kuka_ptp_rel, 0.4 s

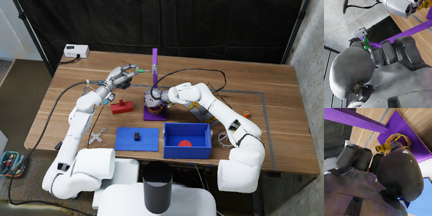R joints -7 -24 -59 -86 -107 47 -2, 586 98 88, 53 0 -85, 0 -100 0, 32, tips 10 -139 239, 14 -183 242, 17 -136 140, 37 -141 133, 51 -143 120. L joints 58 35 0 -104 -36 4 -21, 569 172 325, 14 -98 16, 94 8 -33, 13, tips -33 151 235, -32 172 236, -8 145 143, 13 145 141, 30 153 122. Camera -339 -14 1292, 59 5 -81, 9 -100 1

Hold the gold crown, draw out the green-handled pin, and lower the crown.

R: PTP_REL {A1 4.56, A2 4.28, A3 0.53, A4 9.89, A5 4.00, A6 5.96, A7 -2.61}
R: GRIP(30.5)
L: GRIP(0.0)
